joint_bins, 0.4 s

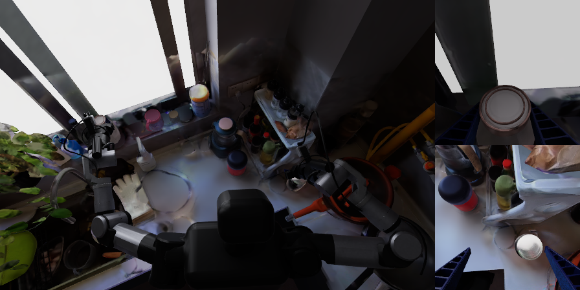R joints 44 -96 -69 -137 -95 63 -63, 349 -309 311, 57 17 -81, 30 -95 1, 103. L joints -37 66 3 -68 44 36 75, 624 595 356, 92 29 -26, 30 -95 0, 62. Camera -88 41 1352, 48 0 -88, -5 -100 -2

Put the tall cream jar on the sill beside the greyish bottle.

128 128 128 128 128 128 128 255 130 126 128 129 127 124 128 95
